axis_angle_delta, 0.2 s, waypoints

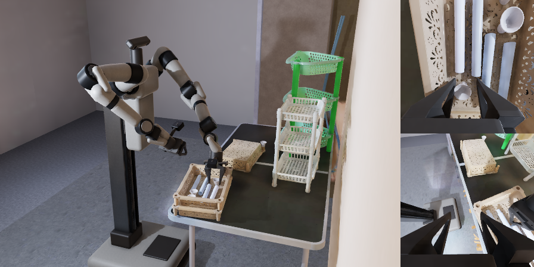R 279 -173 168, 20 72 -66, 97 -26 1, 59. L 461 -218 67, 5 -31 -95, -99 -13 -1, 43. Camera 918 -1653 842, -32 88 -34, 94 34 0

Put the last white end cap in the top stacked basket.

right position: 0.0 0.0 0.0; rotation: 0.36 0.64 -0.68 0.2; gripper: 5.9
left position: -0.8 0.9 4.3; rotation: 0.70 -0.71 0.12 0.6; gripper: 4.4
